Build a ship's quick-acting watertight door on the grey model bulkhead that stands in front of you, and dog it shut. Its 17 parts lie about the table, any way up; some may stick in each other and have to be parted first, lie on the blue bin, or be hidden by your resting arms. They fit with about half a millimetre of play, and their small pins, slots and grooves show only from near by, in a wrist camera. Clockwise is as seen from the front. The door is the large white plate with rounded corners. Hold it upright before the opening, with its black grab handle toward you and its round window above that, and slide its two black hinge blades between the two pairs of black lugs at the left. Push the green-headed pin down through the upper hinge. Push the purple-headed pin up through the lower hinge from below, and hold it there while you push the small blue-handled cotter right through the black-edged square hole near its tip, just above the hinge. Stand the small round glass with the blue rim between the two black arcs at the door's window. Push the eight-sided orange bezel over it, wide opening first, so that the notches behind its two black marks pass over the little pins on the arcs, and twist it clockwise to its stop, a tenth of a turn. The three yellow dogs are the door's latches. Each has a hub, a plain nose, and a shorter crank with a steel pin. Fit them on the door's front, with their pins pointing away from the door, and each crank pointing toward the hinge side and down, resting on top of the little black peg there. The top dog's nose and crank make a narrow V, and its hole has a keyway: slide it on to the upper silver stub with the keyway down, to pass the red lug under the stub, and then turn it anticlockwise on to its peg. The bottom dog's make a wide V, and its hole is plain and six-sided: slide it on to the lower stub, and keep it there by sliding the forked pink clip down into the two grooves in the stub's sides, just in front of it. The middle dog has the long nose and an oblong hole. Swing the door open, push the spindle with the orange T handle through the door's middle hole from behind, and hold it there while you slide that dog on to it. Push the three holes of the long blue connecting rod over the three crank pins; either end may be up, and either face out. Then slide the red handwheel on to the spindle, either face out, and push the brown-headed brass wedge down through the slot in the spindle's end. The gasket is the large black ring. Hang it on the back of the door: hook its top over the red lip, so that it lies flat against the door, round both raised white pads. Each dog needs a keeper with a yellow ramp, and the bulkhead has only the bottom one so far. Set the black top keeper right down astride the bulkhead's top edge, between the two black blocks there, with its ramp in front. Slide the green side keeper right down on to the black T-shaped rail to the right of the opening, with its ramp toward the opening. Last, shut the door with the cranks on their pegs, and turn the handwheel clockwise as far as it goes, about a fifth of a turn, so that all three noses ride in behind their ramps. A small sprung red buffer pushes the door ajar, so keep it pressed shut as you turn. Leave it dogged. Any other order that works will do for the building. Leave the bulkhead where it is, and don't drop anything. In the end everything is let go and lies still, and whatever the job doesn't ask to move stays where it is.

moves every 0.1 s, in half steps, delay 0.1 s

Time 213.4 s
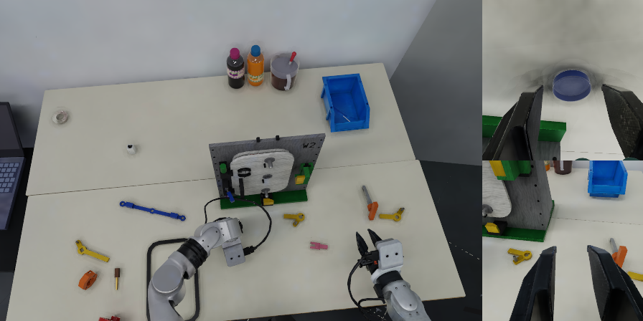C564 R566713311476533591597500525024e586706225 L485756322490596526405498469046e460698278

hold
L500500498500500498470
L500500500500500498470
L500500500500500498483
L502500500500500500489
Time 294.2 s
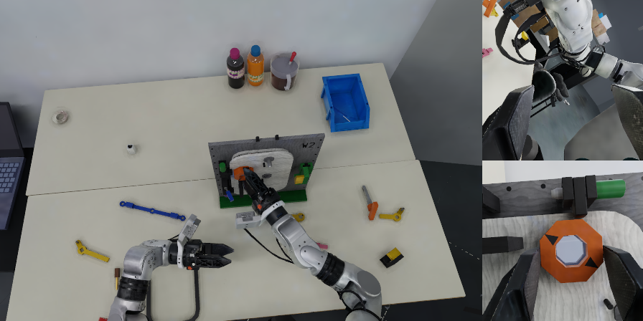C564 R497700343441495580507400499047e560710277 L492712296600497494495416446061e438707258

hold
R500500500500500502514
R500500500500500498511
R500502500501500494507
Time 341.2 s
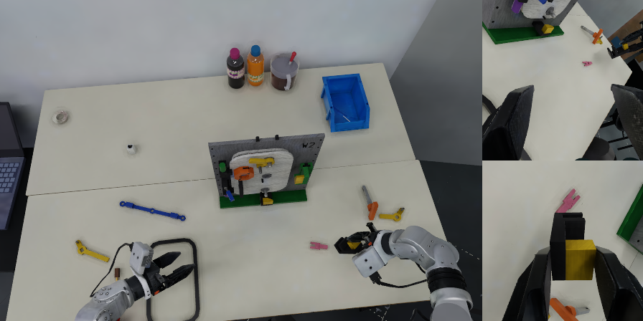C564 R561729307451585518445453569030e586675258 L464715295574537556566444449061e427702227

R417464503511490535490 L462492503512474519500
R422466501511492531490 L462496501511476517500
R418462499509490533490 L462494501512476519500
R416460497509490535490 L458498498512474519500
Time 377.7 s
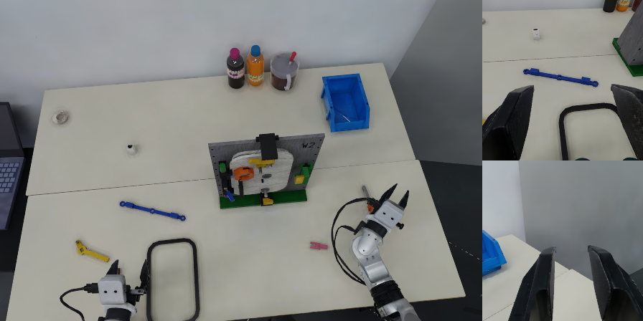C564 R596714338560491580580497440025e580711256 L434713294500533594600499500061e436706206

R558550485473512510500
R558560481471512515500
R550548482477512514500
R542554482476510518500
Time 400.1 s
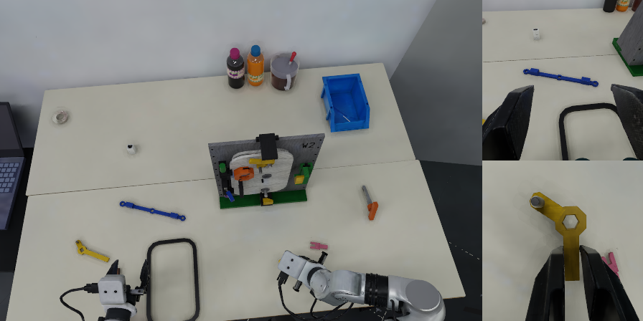C564 R532747301475582551544463582012e581687269 L434713294500533594600499500061e436706206

R479482554550496502490
R479482556550496502490
R481480559550498502490
R483480557550498502490
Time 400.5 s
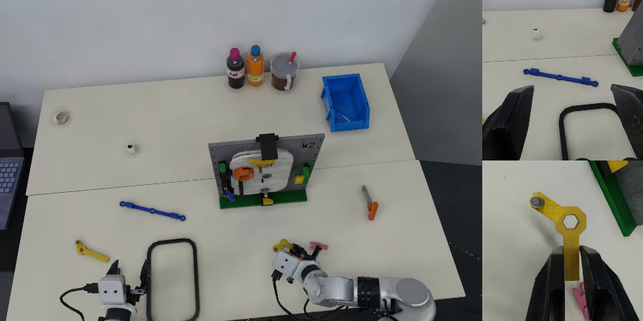C564 R528745310473565571542442570012e579693271 L434713294500533594600499500061e436706206

R483480557550498502490
R483480557550496500490
R483478557550496500490
R481478555550496500490
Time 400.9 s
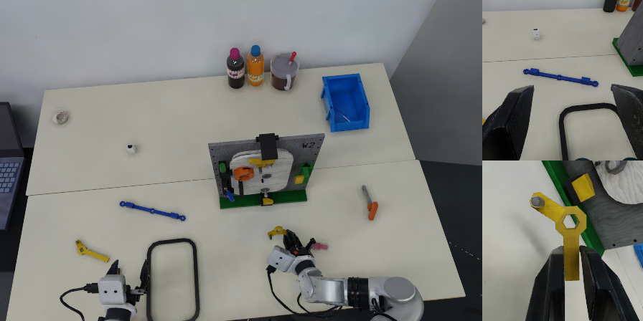C564 R525744319471543585541425552012e576699272 L434713294500533594600499500061e436706206

R481478555550498502490e476540500
R481478553550498502490e474540500
R493480537536498501490
R493474536534498501490
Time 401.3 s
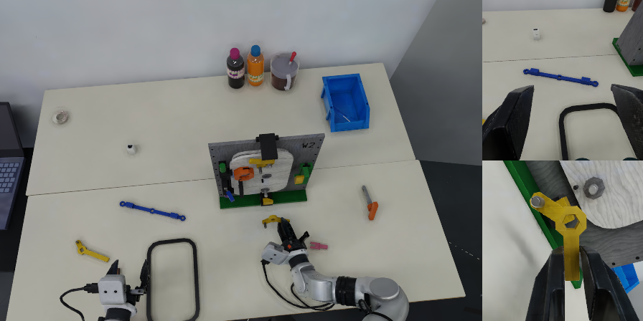C564 R522742328469520593540414532012e571706272 L434713294500533594600499500061e436706206

R491480531530498501490
R487484531530498503490
R492488521522498502490
R496488518518498502490
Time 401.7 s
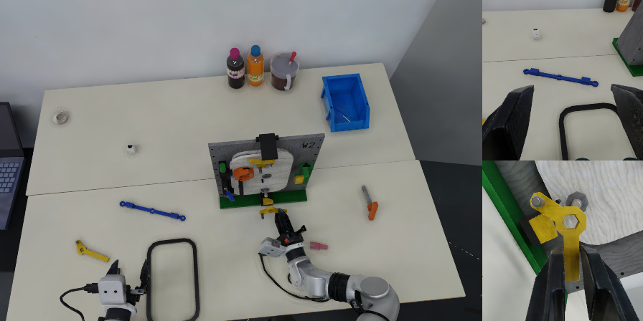C564 R520740333468504595540410518012e567709273 L434713294500533594600499500061e436706206

R497488516516498501490
R493490515518498502490
R493490515518498502490
R493490515518498502490
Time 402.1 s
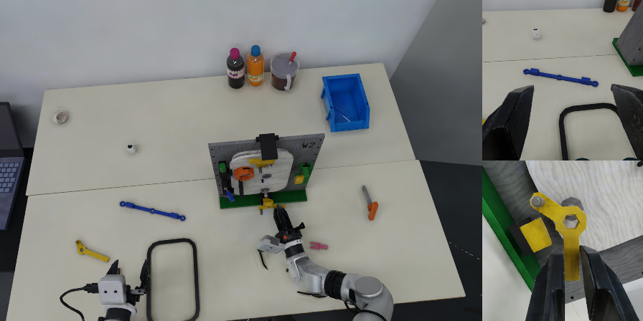C564 R519739336467496594541409510012e565711274 L434713294500533594600499500061e436706206

R497490514516500499490
R497492508510500501490
R500492504
R498492502
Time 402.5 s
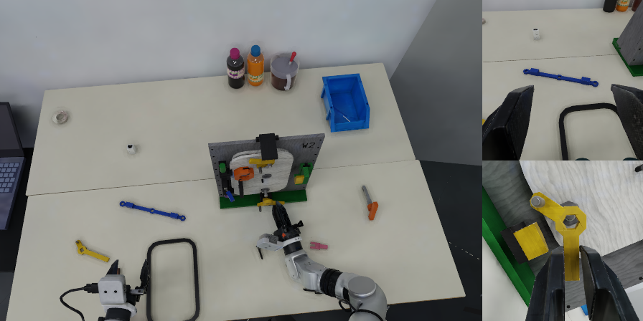C564 R518739338467490594540409504012e562712274 L434713294500533594600499500061e436706206

R498494500
R498494500
R496492500
R498494500
R498496500
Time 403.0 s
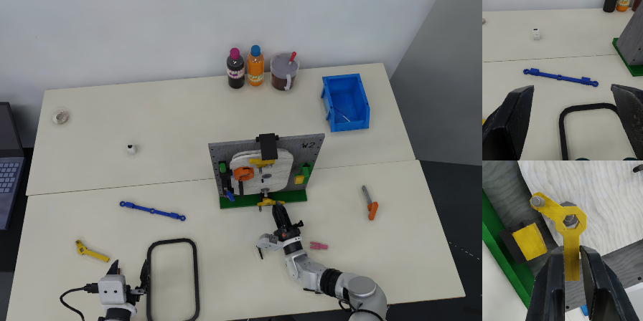C564 R518738338467488594541409503012e562712274 L434713294500533594600499500061e436706206

R498496500
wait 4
R497500506
R497502512500498500490
R499502516
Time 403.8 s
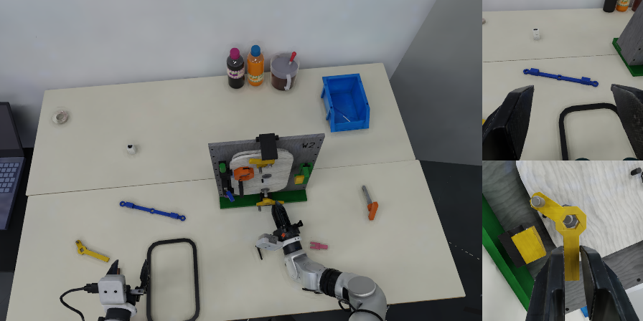C564 R518738338466488593541409503012e562712274 L434713294500533594600499500061e436706206

R503502512
R501500506
R502500504
hold
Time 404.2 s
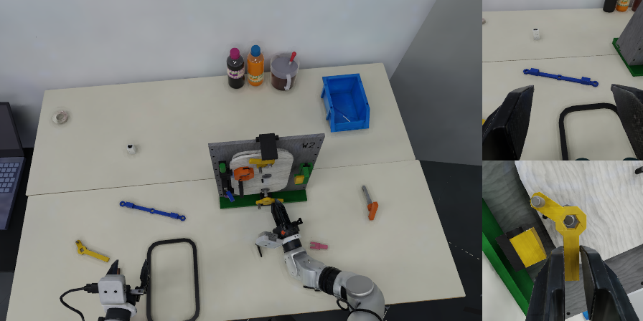C564 R518738339466488593541409504012e561713274 L434713294500533594600499500061e436706206

hold
hold
hold
hold
hold
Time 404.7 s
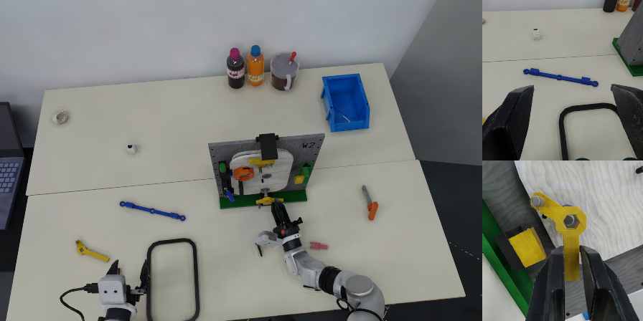C564 R518738340466488593541409504012e561712275 L434713294500533594600499500061e436706206

R499500506
R497500512
R499500510
R502500504
R502500500
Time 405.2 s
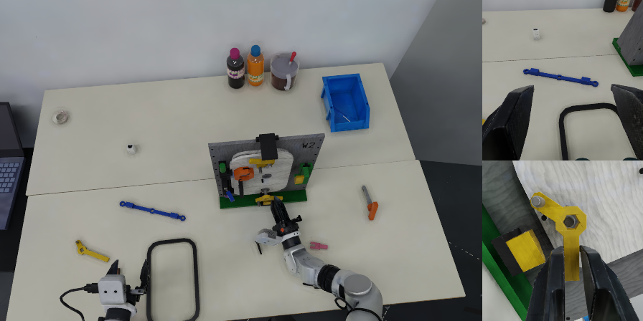C564 R517738341465488593541409504012e560712275 L434713294500533594600499500061e436706206

hold
R501500506
R499500512
R500500518
R499500516
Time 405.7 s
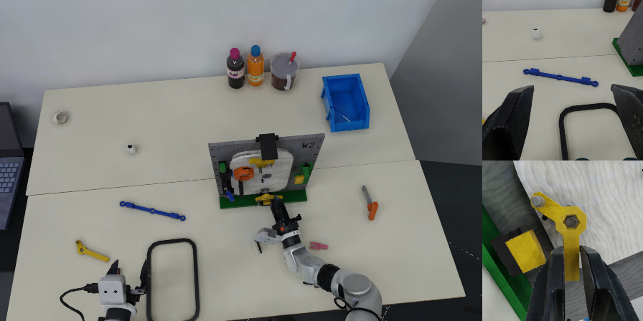C564 R517738342465489593540409504012e560712275 L434713294500533594600499500061e436706206

R501500510
R502500504
hold
hold
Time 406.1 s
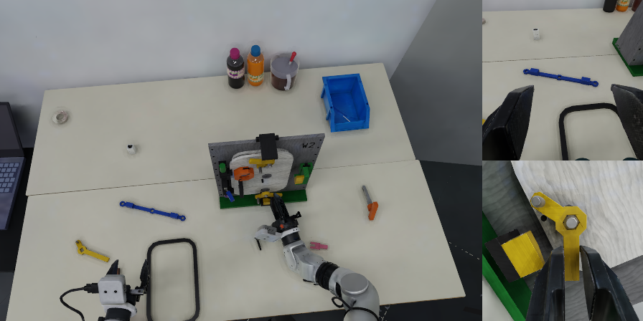C564 R517738344465488593541409504012e558713276 L434713294500533594600499500061e436706206

R499498508
R499498514
R499500514
R499500508
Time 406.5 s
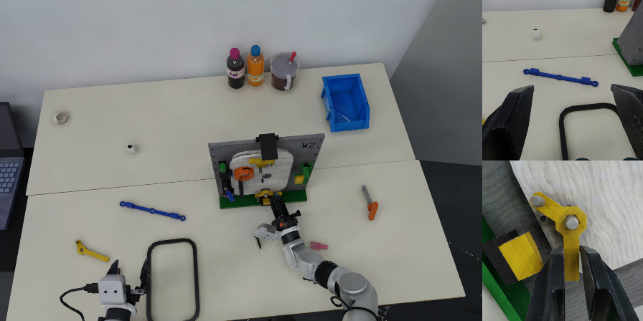C564 R517738345465488593540409504012e558713276 L434713294500533594600499500061e436706206

hold
hold
hold
R500500500500500500514
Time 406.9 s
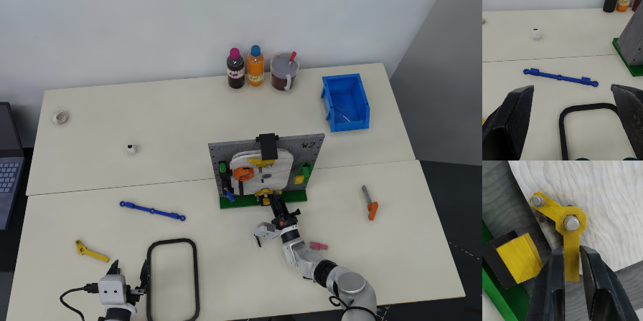C564 R517738346465488593541409504012e557713276 L434713294500533594600499500061e436706206

R500500500500500500508
R500500500500500500505
R500504498
R499504484
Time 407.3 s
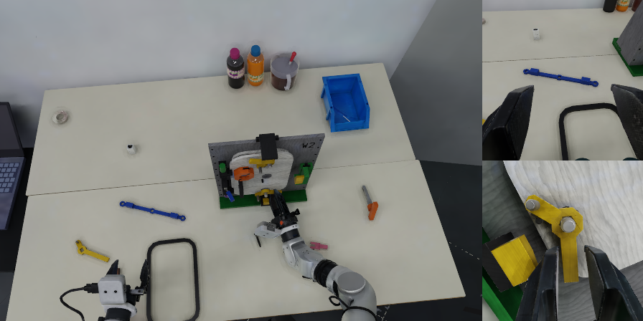C564 R517738346466487593541409503019e557713276 L434713294500533594600499500061e436706206

R498502474
R497502466
R500502476
R502502480
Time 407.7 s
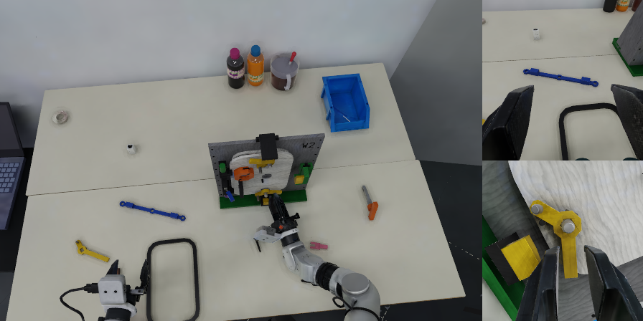C564 R516737342465488593541409503019e559712276 L434713294500533594600499500061e436706206

R502502482
R502502480
R500502478
R502502478
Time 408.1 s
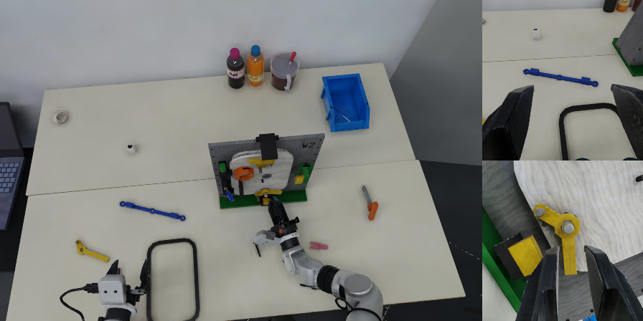C564 R516737340465488593541409503019e560712275 L434713294500533594600499500061e436706206

R502502480
R503502488
R503502492
R503504494
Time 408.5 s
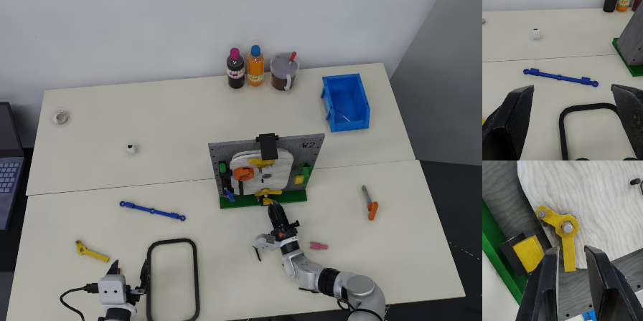C564 R516737338465488593541409504019e562712274 L434713294500533594600499500061e436706206

R503504494
R504504496
R502504496
R500502496
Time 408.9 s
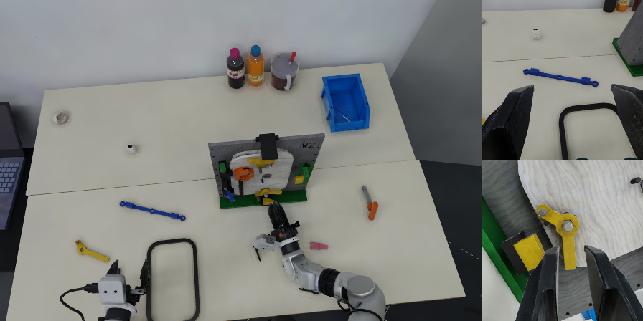C564 R516738337466488593541409504019e562712274 L434713294500533594600499500061e436706206

hold
hold
hold
hold
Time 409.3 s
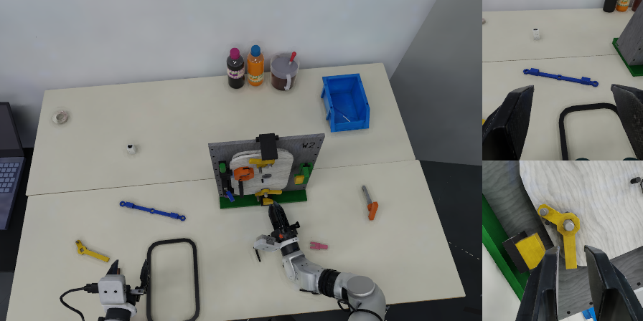C564 R516738337466488593541409504019e563712274 L434713294500533594600499500061e436706206

R517512491486498495508
R534526483473494492508
R544526478459492492505
R531518471454488498500
R527510468452488502500
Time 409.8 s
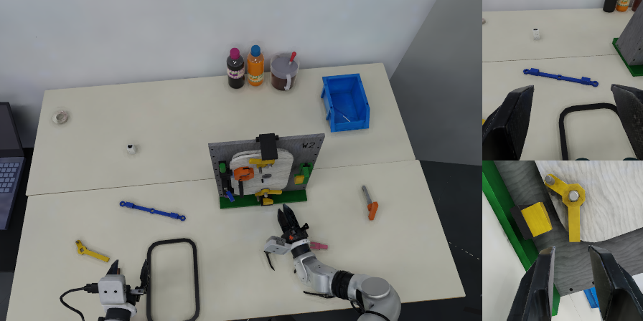C564 R523741334463505593536409519026e570707273 L434713294500533594600499500061e436706206

R531506471454490500500
R525506468454488502500
R525506468454488502500
R531506471454490502500
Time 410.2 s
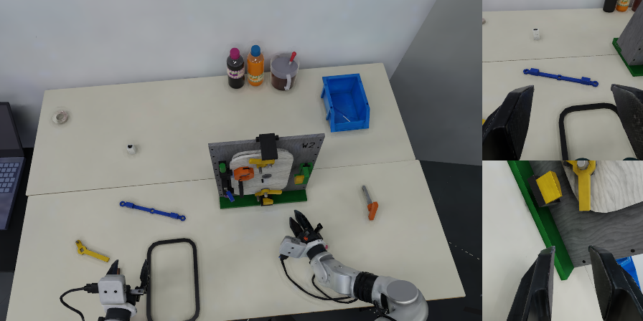C564 R531742330459530586532416544026e579697269 L434713294500533594600499500061e436706206

R527508468451488504500
R529508468452488502500
R531506471454488502500
R531506471454490502500
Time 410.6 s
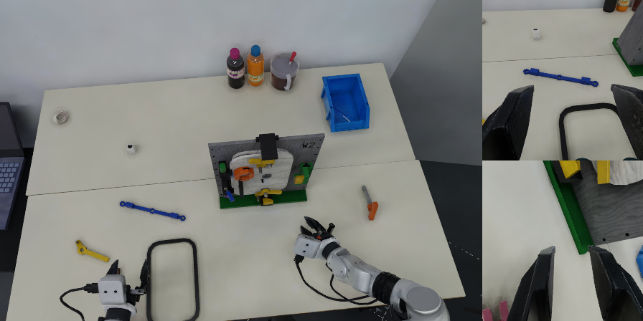C564 R538743324455553572528432568026e583688265 L434713294500533594600499500061e436706206

R539504473456492500500
R542502476456492500500
R542504476456492500500
R544502476456492500500
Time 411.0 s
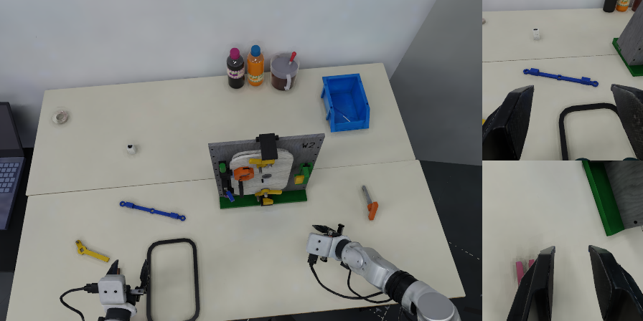C564 R543744318451571551522453586026e585683263 L434713294500533594600499500061e436706206

R546500478456494498500
R546500480460494498500
R540500483464496499500
R531500487470496501500
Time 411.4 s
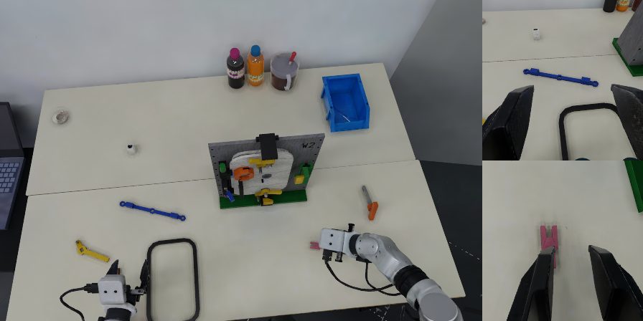C564 R552746313451583526516479597026e585681263 L434713294500533594600499500061e436706206

R518496496482500502500
R516496497488500501500
R514494497488500501500
R516496497486500501500
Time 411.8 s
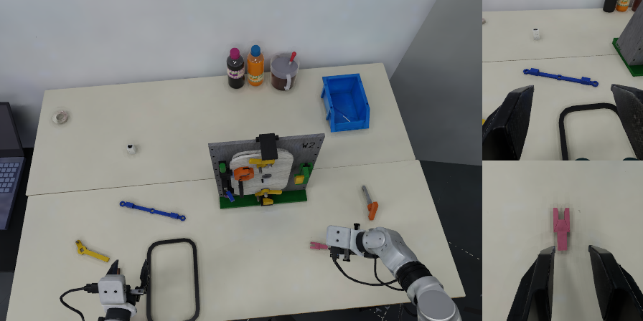C564 R554746311451585516514489598026e585682264 L434713294500533594600499500061e436706206

R514496497486500503500
R514496497486500503500
R514494499488500501500
R508494501494500501500
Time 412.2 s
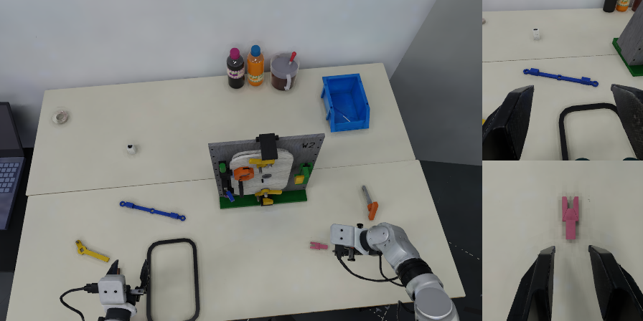C564 R557746309451587506512499599026e584682265 L434713294500533594600499500061e436706206

R506494505
R501494506
R503496506
R501496506
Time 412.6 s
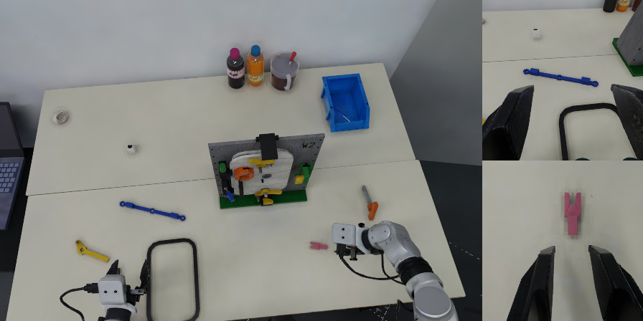C564 R558746309451587505511500599026e584682265 L434713294500533594600499500061e436706206

R501496506
R500496504
R500496502
hold
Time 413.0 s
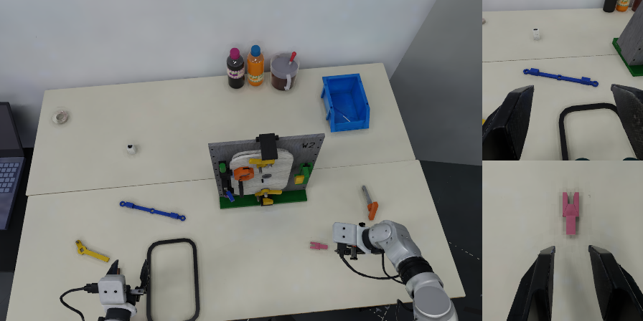C564 R558746309451587506512500599026e584682265 L434713294500533594600499500061e436706206

hold
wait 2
R492516503
R486530505
R484534503500502500500
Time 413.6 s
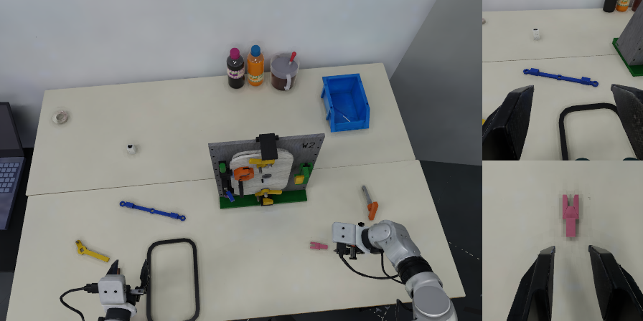C564 R557747310450586506512500599026e583683266 L434713294500533594600499500061e436706206

R488532501
R490530499
R490528499
R496524498
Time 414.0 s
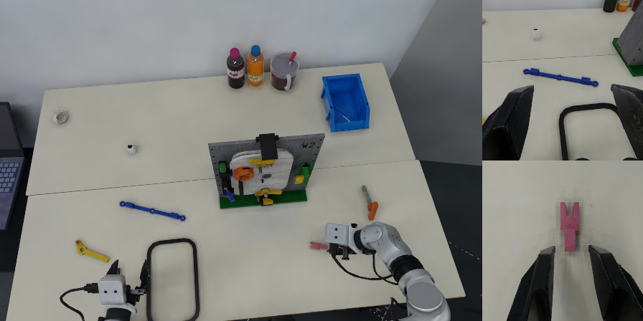C564 R554751310449586507512500599026e582686268 L434713294500533594600499500061e436706206

R496522498498502496500
R498520498
R496518496
R494520495
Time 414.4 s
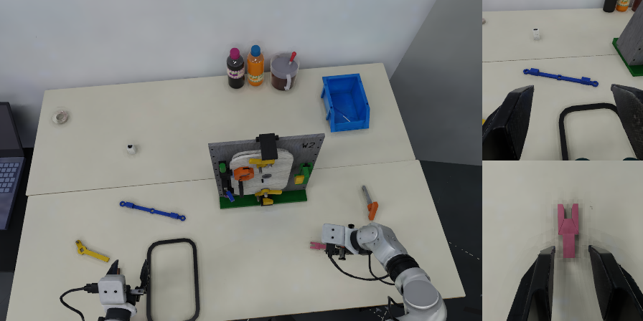C564 R552754311450586507514499599026e581687269 L434713294500533594600499500061e436706206

R496518496
R498514496
R503508494
R503508494
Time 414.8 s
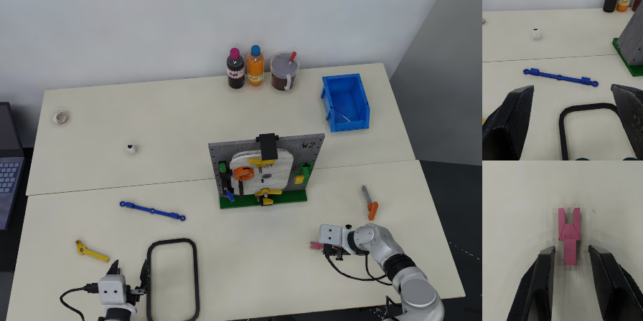C564 R551755311450586507514499599026e581688269 L434713294500533594600499500061e436706206

R503508494
R502506496
R498502496
hold
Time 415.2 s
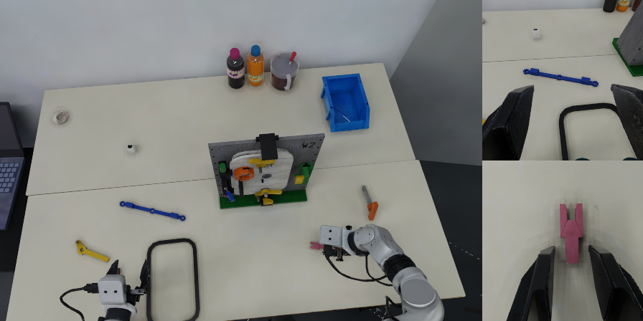C564 R552756310451587507514500599026e581688269 L434713294500533594600499500061e436706206

R500500498500498500474
R502500500500500500474
R500500500500498502487
R498500500500500502493
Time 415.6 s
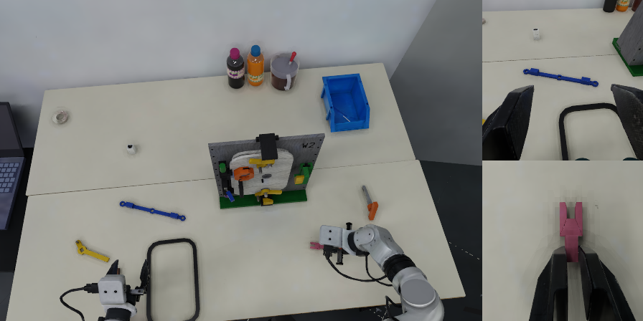C564 R552756310451587507513500599009e581688269 L434713294500533594600499500061e436706206

R498500500500500502493
R500500500500500500493
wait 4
R500480500
R500460500
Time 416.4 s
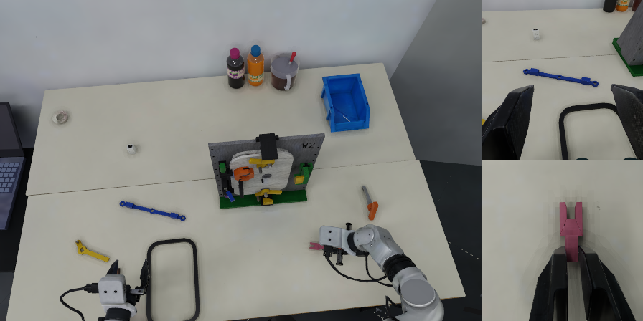C564 R552756310451587507513500599009e581687269 L434713294500533594600499500061e436706206

R492444501502494498493
R482442502502486496493
R472446502507474489493
R470448501510466483493
